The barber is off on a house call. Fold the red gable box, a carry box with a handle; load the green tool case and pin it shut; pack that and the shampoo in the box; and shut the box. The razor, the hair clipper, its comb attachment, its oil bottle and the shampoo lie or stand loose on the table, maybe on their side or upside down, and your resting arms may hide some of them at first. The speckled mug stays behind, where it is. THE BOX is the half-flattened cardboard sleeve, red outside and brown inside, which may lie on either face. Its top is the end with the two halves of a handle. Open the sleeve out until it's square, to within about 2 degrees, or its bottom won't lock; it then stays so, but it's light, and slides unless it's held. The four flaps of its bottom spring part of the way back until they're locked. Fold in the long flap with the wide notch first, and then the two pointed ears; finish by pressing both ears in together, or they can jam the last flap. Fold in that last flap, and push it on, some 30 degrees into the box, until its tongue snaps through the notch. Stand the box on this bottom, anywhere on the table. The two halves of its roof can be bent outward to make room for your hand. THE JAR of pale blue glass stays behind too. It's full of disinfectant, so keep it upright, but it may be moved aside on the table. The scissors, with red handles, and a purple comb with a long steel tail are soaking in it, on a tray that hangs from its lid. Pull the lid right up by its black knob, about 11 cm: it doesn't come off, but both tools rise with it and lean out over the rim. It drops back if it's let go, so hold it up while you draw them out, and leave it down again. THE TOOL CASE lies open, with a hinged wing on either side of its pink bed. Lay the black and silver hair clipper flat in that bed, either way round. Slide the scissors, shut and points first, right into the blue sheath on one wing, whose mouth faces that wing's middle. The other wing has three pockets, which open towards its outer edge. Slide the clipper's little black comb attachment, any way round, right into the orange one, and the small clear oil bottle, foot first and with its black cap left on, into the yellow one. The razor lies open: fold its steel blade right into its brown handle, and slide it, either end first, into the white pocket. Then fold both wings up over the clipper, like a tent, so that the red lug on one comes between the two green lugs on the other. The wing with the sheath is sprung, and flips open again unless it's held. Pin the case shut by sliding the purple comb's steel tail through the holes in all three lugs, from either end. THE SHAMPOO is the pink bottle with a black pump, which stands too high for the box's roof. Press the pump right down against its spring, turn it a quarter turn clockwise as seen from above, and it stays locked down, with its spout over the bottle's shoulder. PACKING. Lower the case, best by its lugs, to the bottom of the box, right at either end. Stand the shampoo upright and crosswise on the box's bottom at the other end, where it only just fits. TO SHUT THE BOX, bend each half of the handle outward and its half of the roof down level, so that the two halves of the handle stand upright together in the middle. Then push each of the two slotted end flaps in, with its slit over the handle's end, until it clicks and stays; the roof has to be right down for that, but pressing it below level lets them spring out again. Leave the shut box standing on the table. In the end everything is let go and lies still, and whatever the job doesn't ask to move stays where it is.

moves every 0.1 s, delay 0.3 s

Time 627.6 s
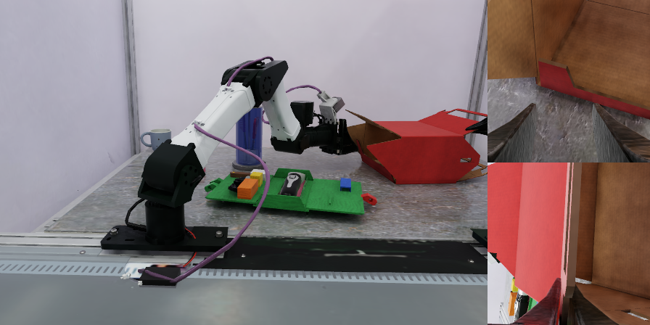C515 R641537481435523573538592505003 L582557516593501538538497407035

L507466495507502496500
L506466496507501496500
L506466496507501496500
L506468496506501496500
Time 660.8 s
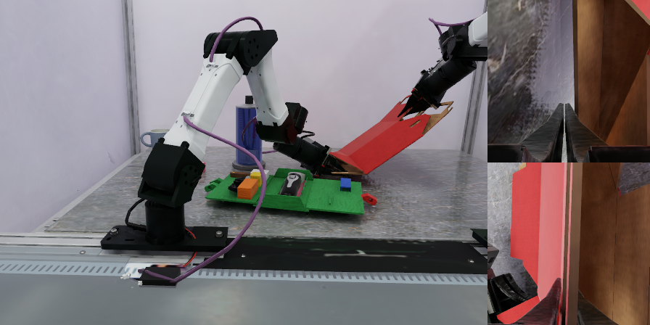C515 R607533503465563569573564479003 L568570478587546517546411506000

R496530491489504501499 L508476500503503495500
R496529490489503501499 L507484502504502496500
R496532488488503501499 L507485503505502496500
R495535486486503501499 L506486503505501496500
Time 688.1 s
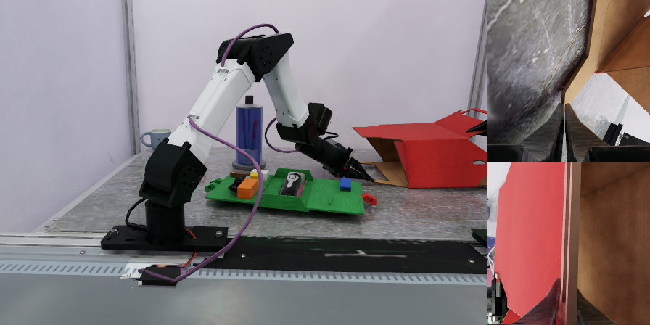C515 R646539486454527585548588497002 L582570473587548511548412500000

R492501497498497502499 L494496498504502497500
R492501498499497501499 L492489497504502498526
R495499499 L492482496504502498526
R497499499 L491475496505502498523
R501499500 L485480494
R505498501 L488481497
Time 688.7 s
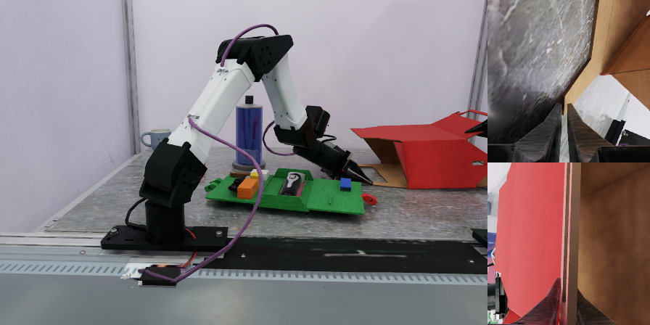C515 R643540486451528583547588497002 L581569472589544510545411498024

R507498502 L492481499
R506498502 L496481501503500500500
R506498502 L497483500503500500500
R506498502 L498484500503500500500
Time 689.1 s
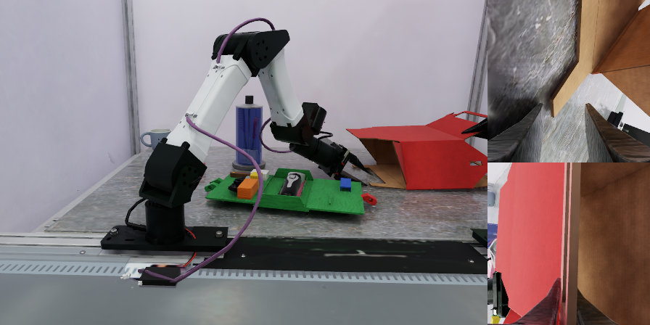C515 R642540485449528581545589498002 L578569470588546510546411499025

R505498502 L498489501
R504498503 L499497501
R504498503 L498505500
R503499502 L498507500
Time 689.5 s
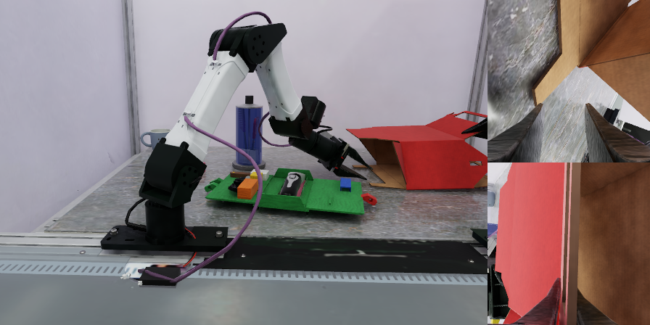C515 R642540485449528581546589498002 L578563470589544511545411495025

R503499502 L499506500
R503499502 L500504500
R502499501 L500504500
R502499501 L501503500
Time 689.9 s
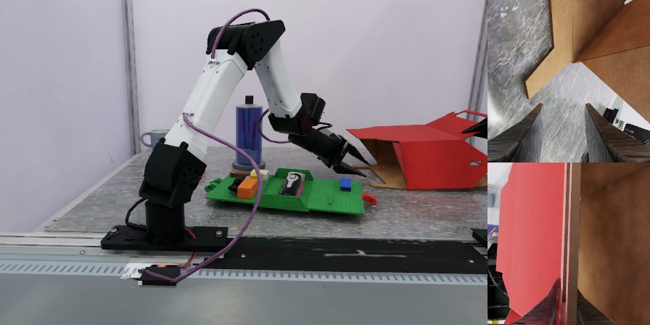C515 R642540485450528582546589498002 L577563470589545511546411496025

L501503500
L501503500
L500503500
L501503500
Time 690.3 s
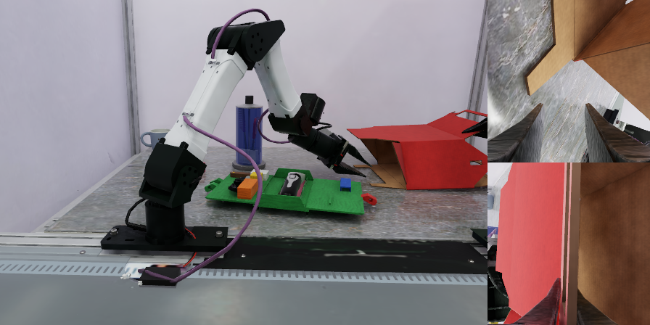C515 R643540486450528582546589498002 L577563470589545511546411496025

L501503500
L501503500
L500503500
L500503500
L501502500
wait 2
L501498500
L501498501
L501498501
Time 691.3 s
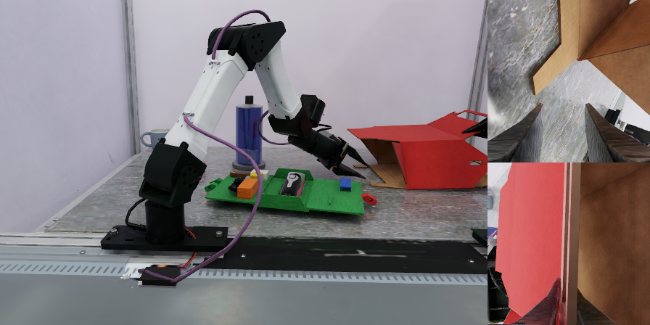C515 R643540486451528582546589498002 L577565470588546511546411496025

L501498500
L501498501
R499499500501500501499 L496496500
R498498500 L491493499
R496491500501500497499 L486491498
R493486499501500493499 L482489497
R491481499501499489499 L486486497
R488481499500499486499 L492480497503502497500
R486484500499498485499 L498478497504503497500
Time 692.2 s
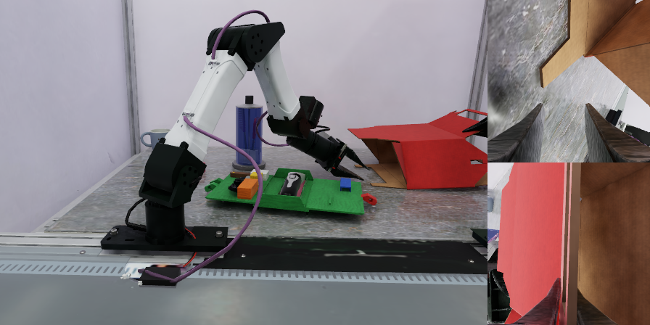C515 R643538486453528583548588497002 L574567470587548512548412499025

R483489500498498486499 L499479495503503497500
R483492499497498486499 L499481496503503497500
R483493499497498485499 L499481496503503497500
R483493499497498485499 L499483497503503498500
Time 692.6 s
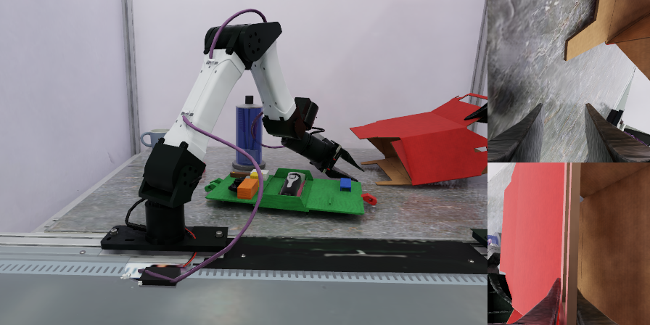C515 R641529486458533584559580499002 L572567471587547512548412500025

R482492500497498484499 L499489498502502499500
R482493499497498484499 L498498498
R482494499497499484499 L498505498
R483496499498499484499 L498507499
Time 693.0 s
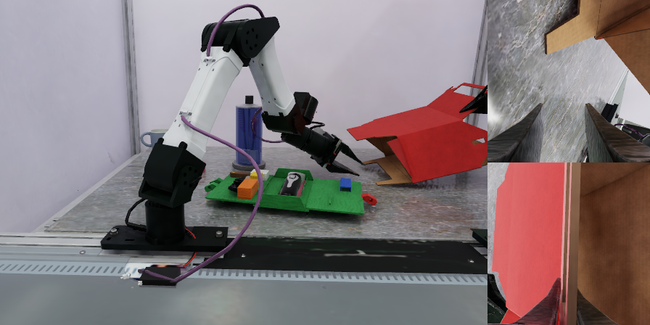C515 R638525486463539584570571498002 L573561470589544512545411495025

R483497499498499484499 L498506499
R483497500498499484499 L499505500
R482497501497499484499 L500504500
R487500501498499488499 L500504500
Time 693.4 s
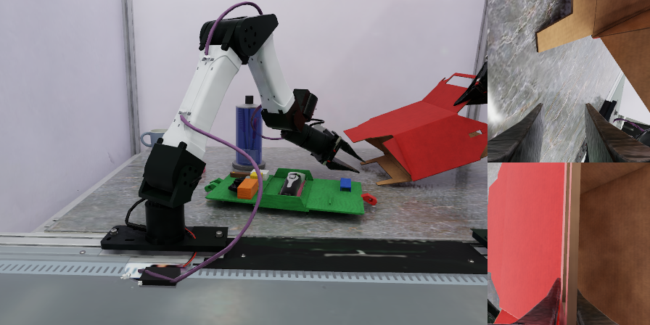C515 R633521486469545584580561497002 L572561470589545511545411495025

R493503501498499492499 L500503500
R504510500498499500499 L500503500
R510515501498499507499 L500503500
R513518501498498512499 L500503500
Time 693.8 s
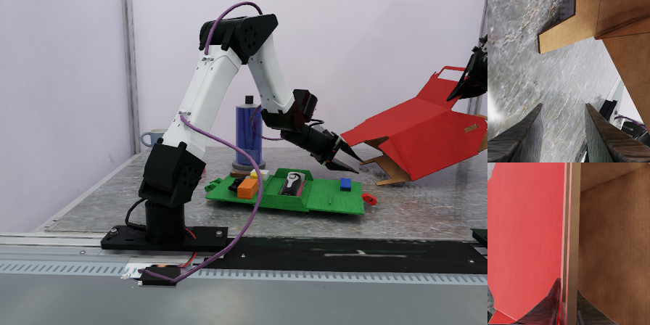C515 R629518486474549583586551497002 L572561470589545511546411496025

R514523502498497516499 L500503500
R510529503498496519499 L500503500
R506531503498495521499 L500503500
R503533501499494522499 L500503500
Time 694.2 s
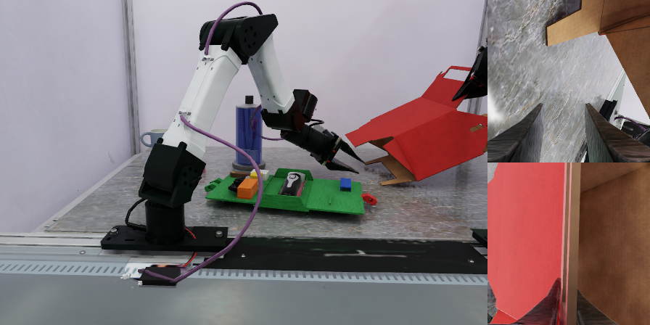C515 R633518485474548584584554495002 L572561470589545511546411496025

R503532501499494522499 L500503500
R502532500500494522499 L500502500
R501531500500494522499 L500502501
R499531499500494521499 L500502501
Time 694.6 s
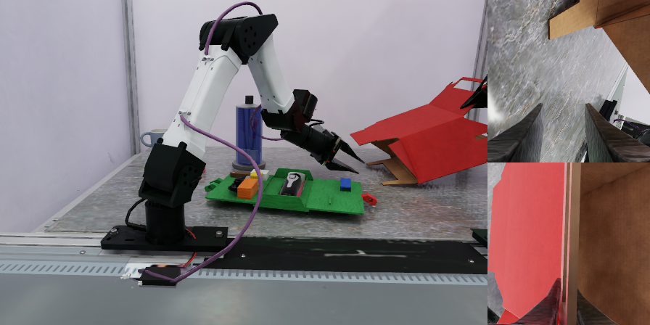C515 R640525486466542584573569495002 L572561470589545511546411496025

R497528499500495520499 L500502500
R495526498500495518499 L501502500
R493519497500495513499
R492518497500495512499
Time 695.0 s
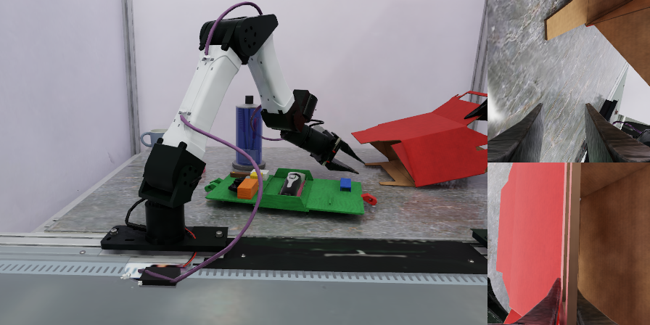C515 R643532487459535584560580496002 L572561470589545511546411496025

R492519496500495511499
R493522495499496511499
R495526495497496512499
R495526495497496511499
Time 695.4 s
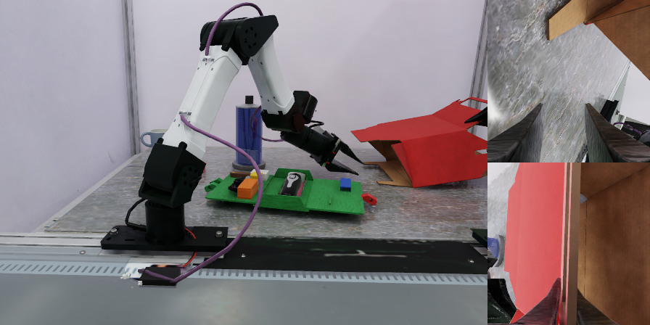C515 R644533487456529585554584499002 L572562470588545510546411496025

R494524495497496510499
R492521494498496508499
R491518493498496507499
R491517493497496506499
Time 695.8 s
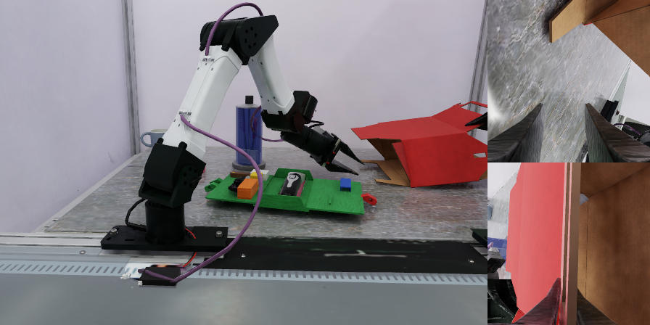C515 R645535487454526585548588499002 L572562470588545511546411496025

R491517494497496505499
R492518494496497505499
R492517494496497505499
R494512495497498504499
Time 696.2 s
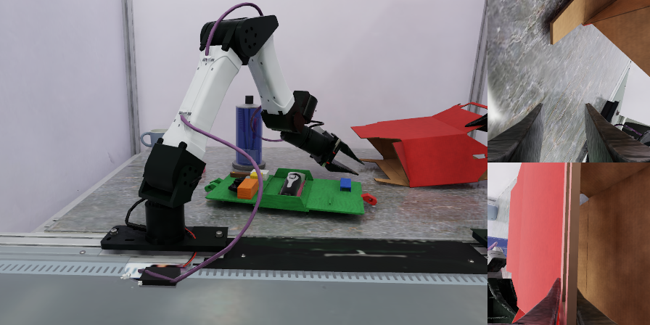C515 R645536487453524585546589501002 L572562470588545511546411496025

R496505497
R498499499
R499498500
R500498501
